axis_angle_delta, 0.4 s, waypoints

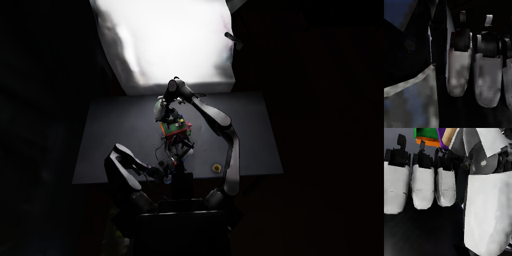R 430 30 188, -54 -44 -71, 6 -87 49, 0, tips 40 86 66, 40 61 72, 24 76 9, 40 74 -4, 55 72 -17. L 379 18 103, 91 32 -27, 34 -94 3, 9, tips 33 -87 69, 32 -52 72, 19 -71 12, 33 -72 -1, 47 -71 -13. Camera -169 -33 1194, 48 -3 -88, -4 -100 1

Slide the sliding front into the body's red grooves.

right position: 0.0 -0.4 -1.0; rotation: -1.00 0.03 -0.03 1.0; thumb: 0.0 0.1 0.0; index: 0.0 0.0 0.0; middle: 0.0 0.0 0.0; little: 0.0 0.0 0.0
left position: 0.0 0.0 0.0; rotation: -0.08 0.01 1.00 0.4; gripper: 2.7; thumb: 0.0 -0.3 0.1; index: 0.0 0.2 0.1; ring: 0.0 0.0 0.0
